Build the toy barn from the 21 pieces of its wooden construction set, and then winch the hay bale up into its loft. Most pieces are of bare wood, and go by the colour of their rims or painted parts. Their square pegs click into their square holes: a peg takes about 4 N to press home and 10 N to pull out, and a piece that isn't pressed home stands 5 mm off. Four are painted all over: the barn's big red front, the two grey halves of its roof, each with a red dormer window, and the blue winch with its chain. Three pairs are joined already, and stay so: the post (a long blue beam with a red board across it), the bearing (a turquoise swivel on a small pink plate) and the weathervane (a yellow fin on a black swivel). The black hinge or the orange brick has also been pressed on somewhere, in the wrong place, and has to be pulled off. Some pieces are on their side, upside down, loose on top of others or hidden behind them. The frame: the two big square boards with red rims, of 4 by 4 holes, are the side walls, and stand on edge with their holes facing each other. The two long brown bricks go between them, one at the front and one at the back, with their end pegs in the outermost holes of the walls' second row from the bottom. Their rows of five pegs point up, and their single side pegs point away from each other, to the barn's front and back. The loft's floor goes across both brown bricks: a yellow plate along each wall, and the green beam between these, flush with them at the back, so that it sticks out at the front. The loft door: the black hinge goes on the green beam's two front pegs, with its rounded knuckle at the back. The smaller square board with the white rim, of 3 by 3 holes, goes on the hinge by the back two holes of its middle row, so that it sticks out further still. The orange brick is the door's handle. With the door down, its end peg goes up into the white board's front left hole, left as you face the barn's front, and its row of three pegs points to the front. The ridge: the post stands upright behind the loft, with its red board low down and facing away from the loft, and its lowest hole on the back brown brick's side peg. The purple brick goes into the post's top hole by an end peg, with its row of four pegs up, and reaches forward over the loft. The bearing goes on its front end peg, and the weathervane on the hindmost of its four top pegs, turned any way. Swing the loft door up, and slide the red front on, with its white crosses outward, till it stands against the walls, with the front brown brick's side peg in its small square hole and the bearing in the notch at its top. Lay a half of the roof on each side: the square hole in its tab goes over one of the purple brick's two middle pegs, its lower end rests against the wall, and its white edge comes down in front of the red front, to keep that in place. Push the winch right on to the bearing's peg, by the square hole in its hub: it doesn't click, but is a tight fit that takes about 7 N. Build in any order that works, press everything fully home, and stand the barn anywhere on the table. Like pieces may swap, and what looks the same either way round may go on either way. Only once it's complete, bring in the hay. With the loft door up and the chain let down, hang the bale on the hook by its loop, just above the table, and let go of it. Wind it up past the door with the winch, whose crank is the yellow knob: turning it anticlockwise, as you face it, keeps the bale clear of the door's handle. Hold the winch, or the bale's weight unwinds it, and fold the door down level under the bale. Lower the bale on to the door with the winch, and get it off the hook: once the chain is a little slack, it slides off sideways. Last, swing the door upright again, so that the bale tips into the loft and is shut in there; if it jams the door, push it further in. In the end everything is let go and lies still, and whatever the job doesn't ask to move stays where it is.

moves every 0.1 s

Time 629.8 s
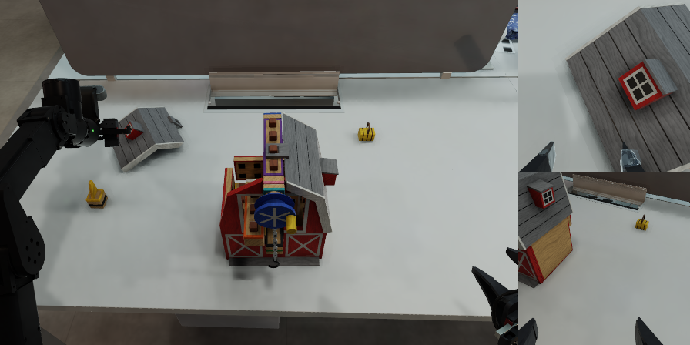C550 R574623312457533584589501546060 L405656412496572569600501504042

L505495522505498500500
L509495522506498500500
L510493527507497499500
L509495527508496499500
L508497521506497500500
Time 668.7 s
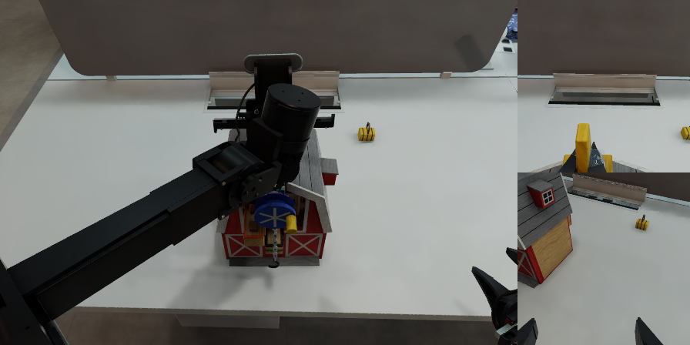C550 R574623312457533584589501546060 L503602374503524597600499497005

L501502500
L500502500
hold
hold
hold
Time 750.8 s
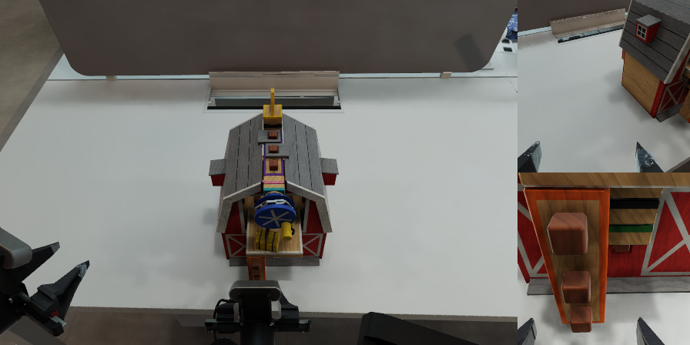C550 R494668325501526597600500499061 L429624316549528582586498449059

R496504511
R495503508
R496503508
R496504509499499500500
R496503508
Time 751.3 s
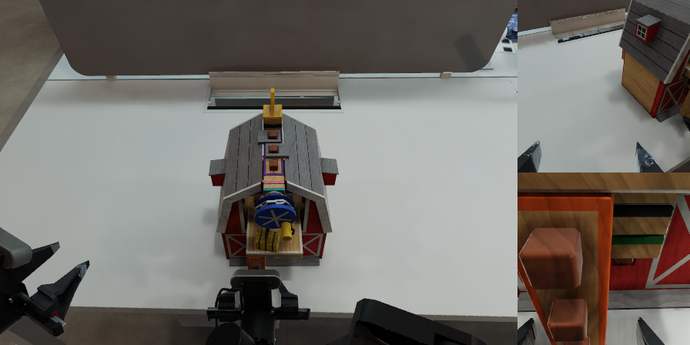C550 R494669330501526597600500499061 L429624316549528582586498449059

R497503507
R497504507
R496504508
R496503505
R496501502
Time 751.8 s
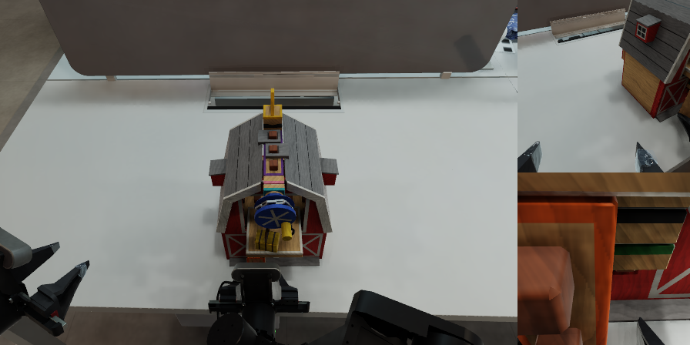C550 R495670333501526597600500499061 L429624316549528582586498449059

R496501501
R496501500
R496501500
R496502500
R497501500
hold
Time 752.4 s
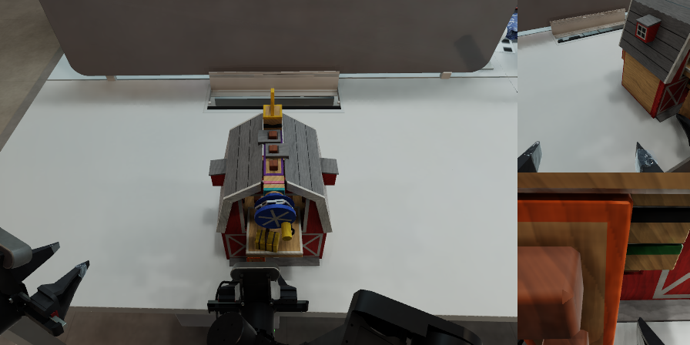C550 R494670333500526596600500500061 L429624316549528582586498449059

hold
R500500500500500500466
R500500500500500500466
R500500500500500500480
hold
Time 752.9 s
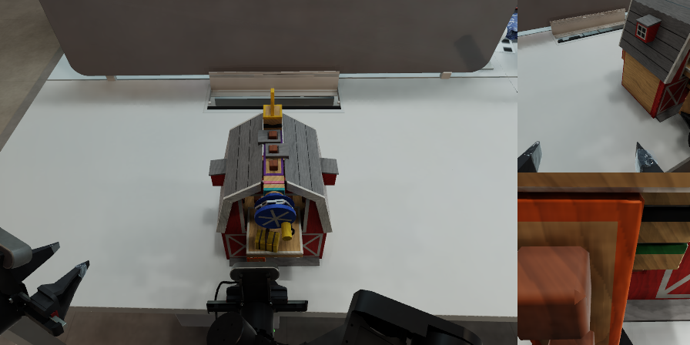C550 R494670333499527596600501501031 L429624316549528582586498449059

hold
hold
R501500500500501500507
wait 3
R501495495
R500489491
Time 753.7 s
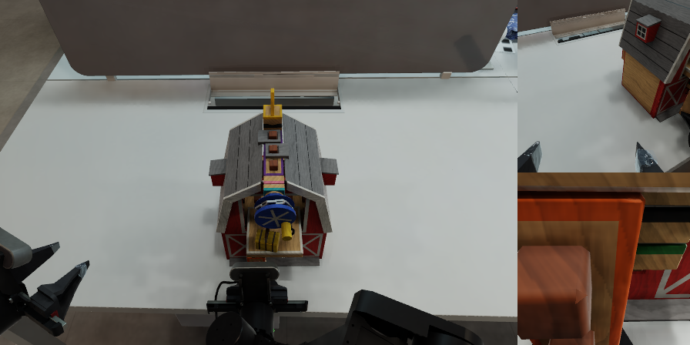C550 R494670333499527596600500501031 L429624316549528582586498449059

R500484487
R501482487
R501480488
R501479489
R501478491
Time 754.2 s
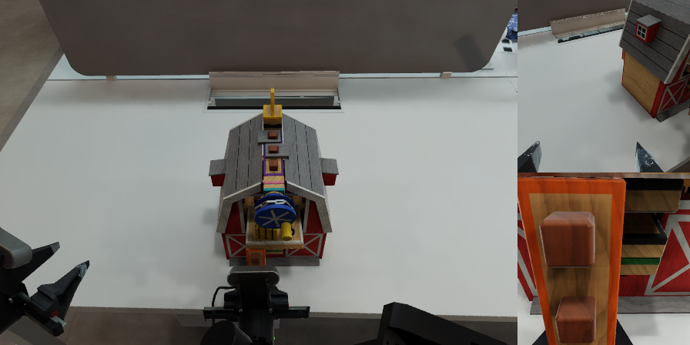C550 R494663327499528596600500501031 L429624316549528582586498449059

R501478492
R501477493
R501475495
R501474496
R501474498503501501500
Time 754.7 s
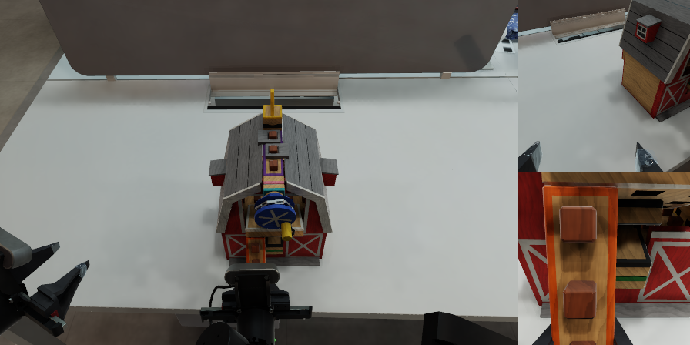C550 R494655325499529596600500502031 L429624316549528582586498449059

R501472499503501501500
R501472501503501501500
R501472503502502501500
R501473504
R501473505
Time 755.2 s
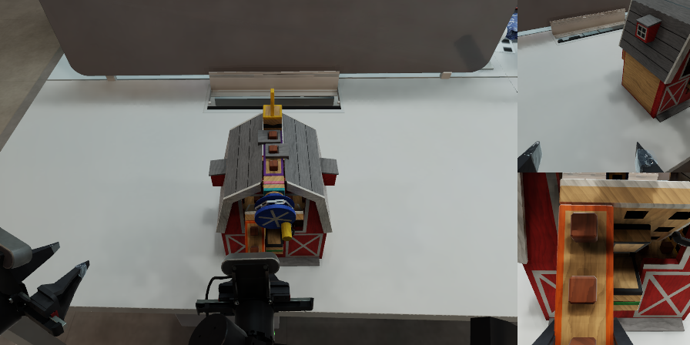C550 R493646325499528596600499502031 L429624316549528582586498449059

R501474506
R500475508
R500476509
R500483506
R500490503
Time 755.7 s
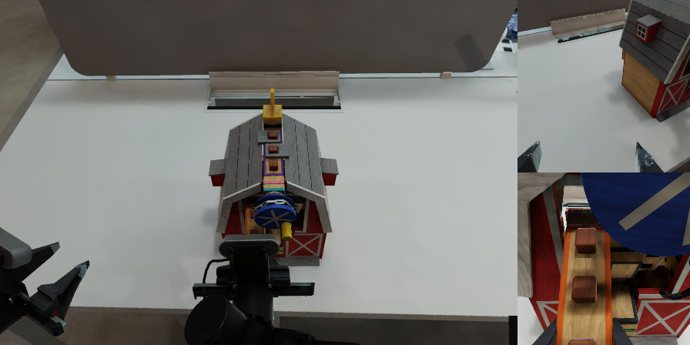C550 R493639327499527596600500501031 L429624316549528582586498449059

R500494501
R500494501
R500494501
R500494501
R500494501
R500495501
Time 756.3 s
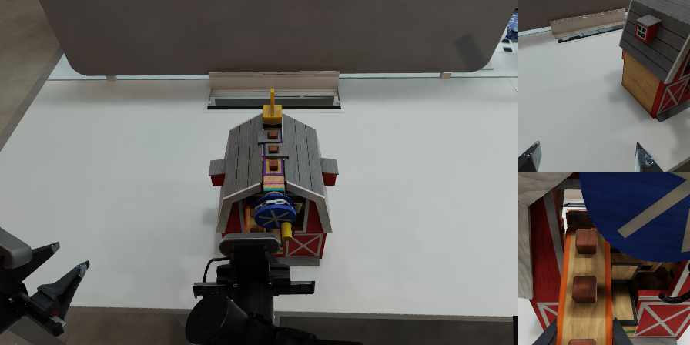C550 R493638328499527596600500501031 L429624316549528582586498449059

R500496501
R500497500
R500498500
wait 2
R501494503506500500500
R501489506511501500500
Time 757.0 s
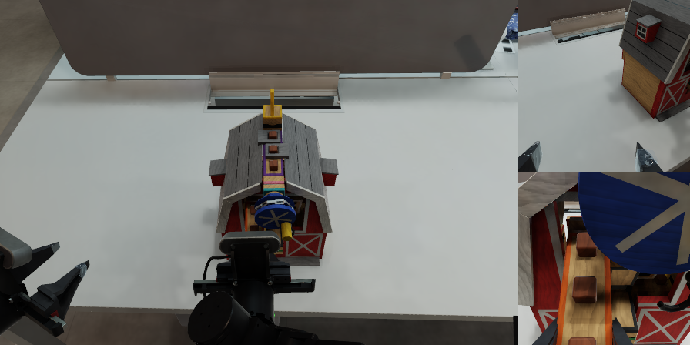C550 R494636328499523597600500501031 L429624316549528582586498449059

R500486508514501500500
R500487509514500500500
R500488509513500500500
R500488510513500500500
R500493506509500500500
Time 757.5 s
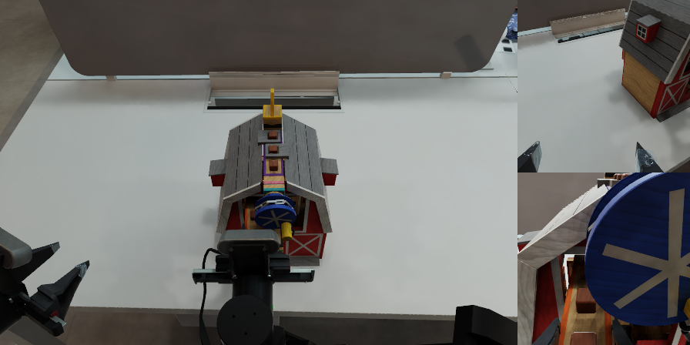C550 R494630332500502600600499500031 L429624316549528582586498449059

R499498503504499500500
R499500502
R498501501
R498502501
R498502501
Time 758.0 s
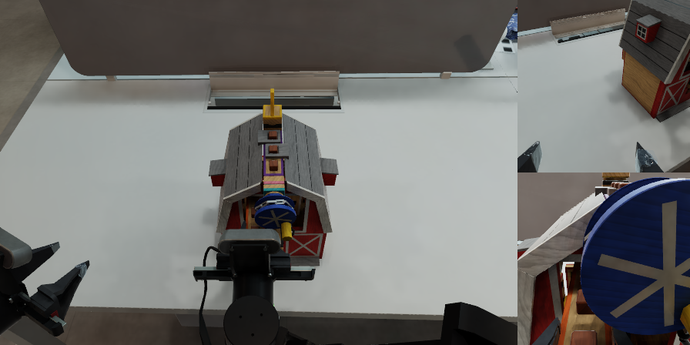C550 R494629332501500600600499499031 L429624316549528582586498449059

R498502500
R498502500
R498502500
R498502500
R499502500
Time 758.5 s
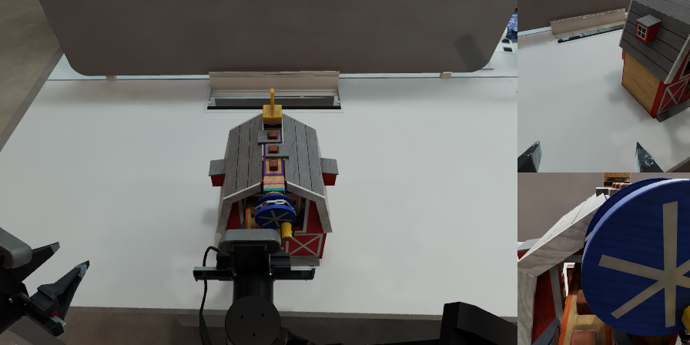C550 R494629333500500600600500500031 L429624316549528582586498449059

hold
hold
hold
R500497504504500500500
R500492508508500500500
R501493507506500499500
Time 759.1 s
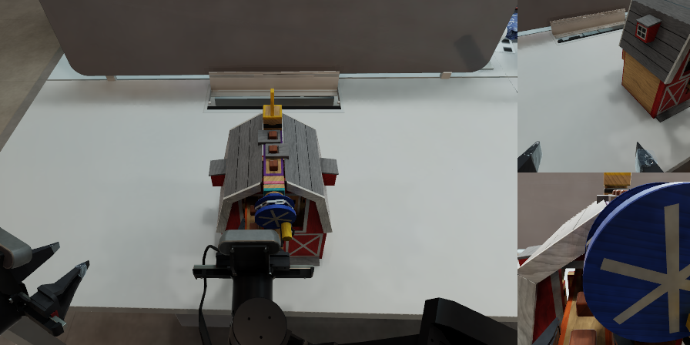C550 R494628334500495600600500500031 L429624316549528582586498449059

R501495505503500499500
R501497502
R501498502
R501498502
R501498502
